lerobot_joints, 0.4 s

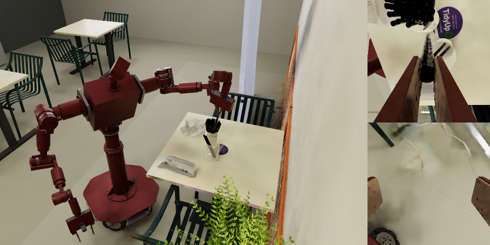R joints 119 -75 -86 -76 19 53 -8, 473 -413 -216, 42 0 -91, -1 -100 -1, 74. L joints -43 49 -14 -70 -101 127 -145, 549 517 334, -23 1 -97, 91 35 -21, 8. Base. Head 44 49. Camera 1604 -523 1266, -67 49 -56, 59 81 0
{"right_j1.pos": 118.8, "right_j2.pos": -75.1, "right_j3.pos": -86.4, "right_j4.pos": -75.6, "right_j5.pos": 19.0, "right_j6.pos": 52.9, "right_j7.pos": -8.1, "right_grip.pos": 100, "left_j1.pos": -43.4, "left_j2.pos": 48.8, "left_j3.pos": -13.6, "left_j4.pos": -70.0, "left_j5.pos": -100.6, "left_j6.pos": 127.3, "left_j7.pos": -145.0, "left_grip.pos": 11, "forward.pos": 0.0, "left.pos": 0.0, "turn_left.pos": 0.0, "pan.pos": 44.3, "tilt.pos": 48.7}

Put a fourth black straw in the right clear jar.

{"right_j1.pos": 118.8, "right_j2.pos": -75.1, "right_j3.pos": -86.4, "right_j4.pos": -75.6, "right_j5.pos": 19.0, "right_j6.pos": 52.9, "right_j7.pos": -8.1, "right_grip.pos": 100, "left_j1.pos": -42.4, "left_j2.pos": 50.2, "left_j3.pos": -20.0, "left_j4.pos": -89.6, "left_j5.pos": -98.7, "left_j6.pos": 123.7, "left_j7.pos": -146.1, "left_grip.pos": 4, "forward.pos": 0.0, "left.pos": 0.0, "turn_left.pos": 0.0, "pan.pos": 44.2, "tilt.pos": 48.7}
